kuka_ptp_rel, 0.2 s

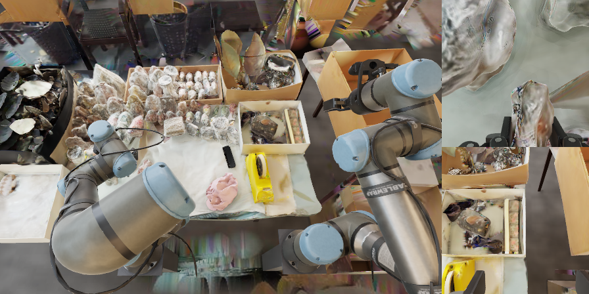R joints -72 -54 -112 -79 82 14, 371 -366 407, 46 -1 -89, 2 -100 2, 88. L joints -51 -78 -144 -49 90 -18, 317 391 48, 0 0 -100, 83 -55 0, 40. Camera -108 22 1032, 48 -2 -88, -1 -100 1

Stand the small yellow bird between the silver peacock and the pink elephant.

L: PTP_REL {A1 -0.01, A2 -1.62, A3 -0.94, A4 2.34, A5 0.18, A6 2.40}
L: GRIP(0.0)
